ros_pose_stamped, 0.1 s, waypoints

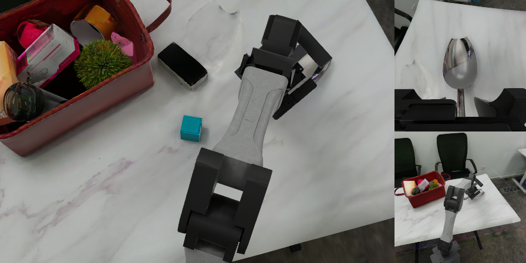R 288 -401 62, 17 -44 -88, -99 -7 -16, 74. Camera 1 -33 959, 31 -22 -93, -58 -81 0
pose: {position: {x: 0.2876, y: -0.4009, z: 0.0617}, orientation: {x: 0.697, y: -0.674, z: 0.221, w: 0.101}}
gripper: {position: 0.0736}

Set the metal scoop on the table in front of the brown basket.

pose: {position: {x: 0.2877, y: -0.4021, z: 0.0560}, orientation: {x: 0.699, y: -0.672, z: 0.223, w: 0.098}}
